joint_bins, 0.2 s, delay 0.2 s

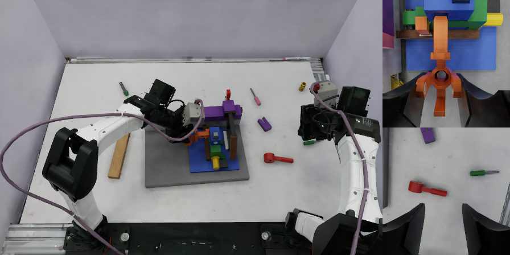R joints -17 66 64 -52 -18 -22, 275 -351 206, 64 12 -76, 18 -98 -1, 49. L joints -32 101 74 -32 37 45, 310 22 119, 4 -73 -68, -100 -6 0, 40. Camera -168 9 954, 52 0 -86, -1 -100 0

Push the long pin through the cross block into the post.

128 128 128 128 128 128 145 126 130 130 129 127 125 0
